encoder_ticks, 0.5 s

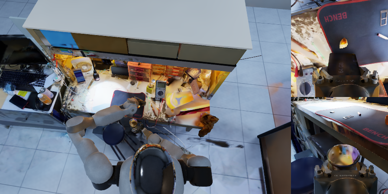R joints -63 75 -28 78 16 -8 8, 408 132 -90, 64 59 -50, 68 -73 0, 71. L joints 8 -50 60 -97 80 -27 44, 561 55 64, 52 -23 -82, 40 92 0, 81. Camera 1 14 1351, 42 0 -91, -3 -100 -1
1334,2904,1734,2931,2226,1955,2144,71,2136,1482,2726,942,2959,1738,2550,81

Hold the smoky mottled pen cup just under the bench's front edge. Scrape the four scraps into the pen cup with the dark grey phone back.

1334,2904,1734,2931,2226,1955,2144,52,2158,1556,2736,833,2965,1765,2584,60
